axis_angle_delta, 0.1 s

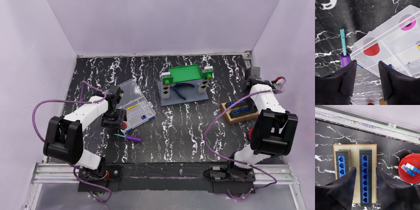R 304 -442 111, 16 -64 -75, -97 -25 1, 38. L 228 212 56, 5 5 -100, 99 -11 4, 41. Camera -186 13 939, 51 2 -86, 1 -100 -2

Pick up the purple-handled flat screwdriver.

right position: 0.0 0.0 0.0; rotation: 0.24 -0.35 0.91 0.1; gripper: 3.8
left position: -3.1 -0.4 0.9; rotation: 0.81 0.09 -0.57 6.8; gripper: 4.2
